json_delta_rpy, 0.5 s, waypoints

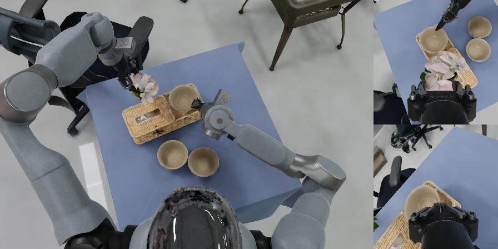R 563 -4 111, 58 23 -78, -28 -84 -45, 4. L 573 215 231, -2 -28 -96, -100 5 0, 62. Camera -28 8 1307, 38 2 -92, 4 -100 -1

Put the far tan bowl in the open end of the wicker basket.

{"right": {"position": {"x": -0.4, "y": -1.2, "z": -20.7}, "rotation": {"roll": -0.2, "pitch": 0.1, "yaw": -0.1}, "grip": 0.00}, "left": {"position": {"x": 0.4, "y": 0.6, "z": -0.4}, "rotation": {"roll": 0.1, "pitch": 0.1, "yaw": 0.1}, "grip": 0.55}}
